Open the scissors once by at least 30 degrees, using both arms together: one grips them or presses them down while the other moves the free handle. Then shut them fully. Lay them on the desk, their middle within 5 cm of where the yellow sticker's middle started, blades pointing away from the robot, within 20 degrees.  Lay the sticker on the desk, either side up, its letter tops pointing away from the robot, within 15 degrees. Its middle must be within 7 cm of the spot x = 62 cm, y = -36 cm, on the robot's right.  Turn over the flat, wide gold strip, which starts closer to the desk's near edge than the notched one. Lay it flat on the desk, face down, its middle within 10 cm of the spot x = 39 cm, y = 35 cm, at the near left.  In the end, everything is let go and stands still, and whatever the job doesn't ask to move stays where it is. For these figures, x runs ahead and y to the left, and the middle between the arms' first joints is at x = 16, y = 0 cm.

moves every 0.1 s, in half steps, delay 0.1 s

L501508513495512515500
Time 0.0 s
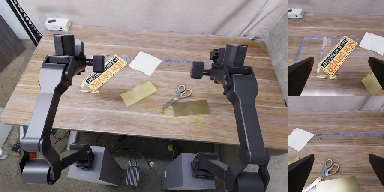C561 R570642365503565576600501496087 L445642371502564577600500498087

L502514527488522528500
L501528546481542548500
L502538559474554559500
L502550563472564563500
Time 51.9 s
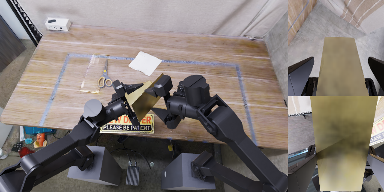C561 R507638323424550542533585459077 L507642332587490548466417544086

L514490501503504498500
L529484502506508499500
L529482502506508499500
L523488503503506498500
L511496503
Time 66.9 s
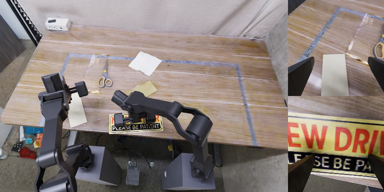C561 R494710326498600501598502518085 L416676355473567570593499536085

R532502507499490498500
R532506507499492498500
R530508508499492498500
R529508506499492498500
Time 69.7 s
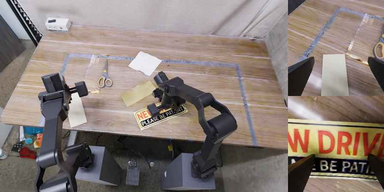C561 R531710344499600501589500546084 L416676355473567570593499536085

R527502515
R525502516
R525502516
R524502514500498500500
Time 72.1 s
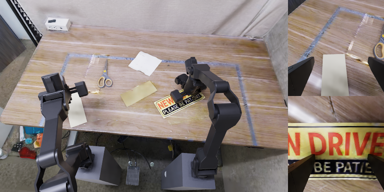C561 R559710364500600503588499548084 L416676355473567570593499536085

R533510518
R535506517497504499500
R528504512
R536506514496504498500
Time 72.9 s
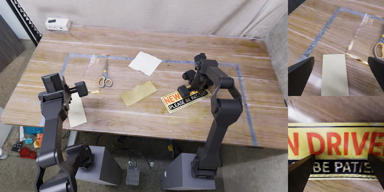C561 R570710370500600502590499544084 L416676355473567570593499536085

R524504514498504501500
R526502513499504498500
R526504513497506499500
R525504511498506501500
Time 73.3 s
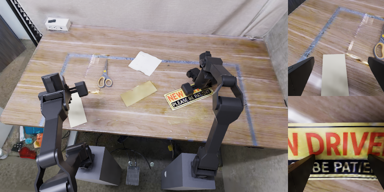C561 R575710373500600502591499540084 L416676355473567570593499536085

R525502511500506500500
R525504511500508500500
R528508512497508499500
R526506513497508499500
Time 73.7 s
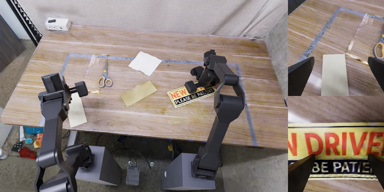C561 R580710376500600502593499536084 L416676355473567570593499536085

R525504511498508501500
R528506509498510501500
R528504509498510501500
R526502508498510501500
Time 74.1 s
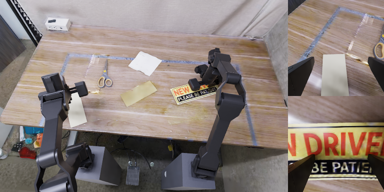C561 R584710379500600502595499532084 L416676355473567570593499536085

R527504510497510499500
R527504510498512501500
R527504510500512500500
R528504509500512500500
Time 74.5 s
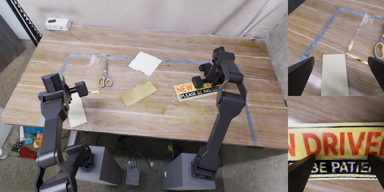C561 R591710381500600502597499524084 L416676355473567570593499536085

R527502510498512501500
R527504507498512501500
R525504507498512501500
R520504507498510501500
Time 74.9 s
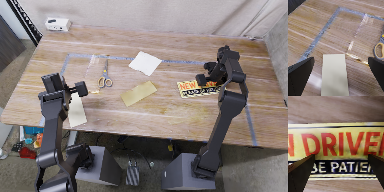C561 R596710383500600502599500516084 L416676355473567570593499536085

R519504505500510500500
R518502503499508498500
R515504503498508501500
R514504504498508501500
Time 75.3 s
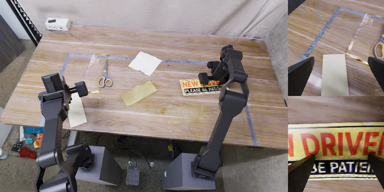C561 R600710385500600502600499509084 L416676355473567570593499536085

R513504502498508501500
R513504502500508500500
R512506500500506500500
R512506500498506501500
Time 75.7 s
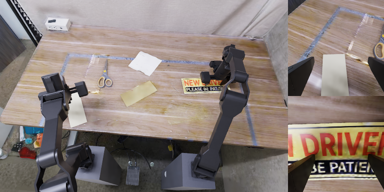C561 R602710385500600502600499504084 L416676355473567570593499536085

R510506501
R509506499498506501500
R506506499
R507504500498504501500
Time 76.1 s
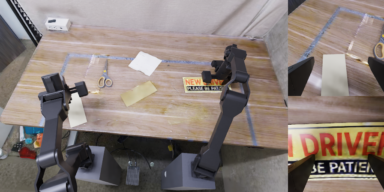C561 R604710386500600502600500501084 L416676355473567570593499536085

R509504499498506501500
R510502501
R509502499498506501500
R510502501
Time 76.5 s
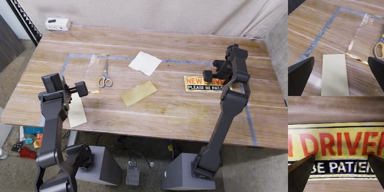C561 R606710387500600502600500498084 L416676355473567570593499536085

R510502501499504498500
R507504500
R504504500
hold
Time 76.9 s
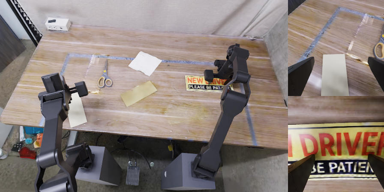C561 R607710387501600501600499495084 L416676355473567570593499536085

R499504498
R501504497
R500500500
R500500500
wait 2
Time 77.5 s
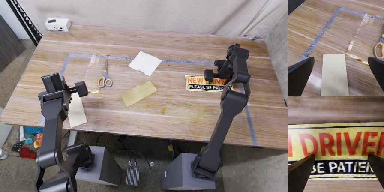C561 R607710387501600501600499495084 L416676355473567570593499536085

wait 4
R500490500
R500482500
R499464498
R498448497504500500500
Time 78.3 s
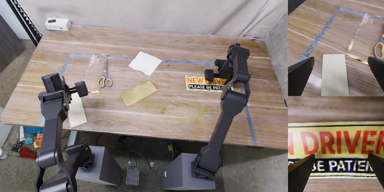C561 R608709387500600500600500495084 L416676355473567570593499536085

R489424485513500499500
R483410471520500498500
R476406458524500498500
R471412450524500498500
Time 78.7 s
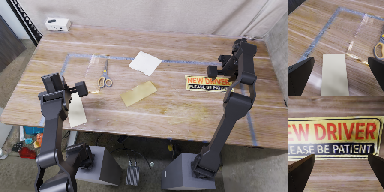C561 R606694382502600509600499494084 L416676355473567570593499536085

R472430447522500499500
R474444451520498498500
R480464461513500499500
R483474471511500498500
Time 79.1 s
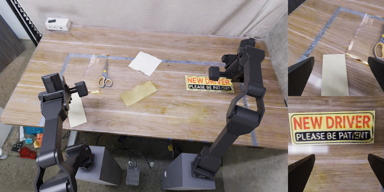C561 R601681374503598522600498494084 L416676355473567570593499536085

R489484485507500500500
R495492496
hold
hold
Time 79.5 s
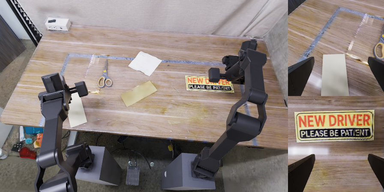C561 R599678370503596526600498494084 L416676355473567570593499536085

hold
hold
hold
hold
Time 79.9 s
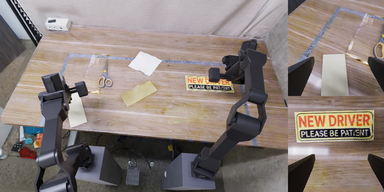C561 R599677370503596527600498494084 L416676355473567570593499536085

hold
hold
hold
hold
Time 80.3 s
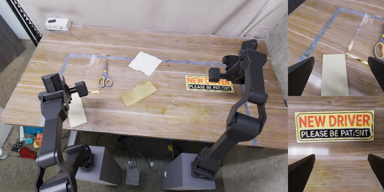C561 R599677370503596527600498494084 L416676355473567570593499536085

hold
hold
hold
hold
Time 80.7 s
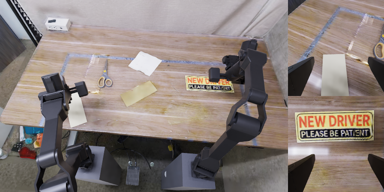C561 R599677370503596527600498494084 L416676355473567570593499536085

done
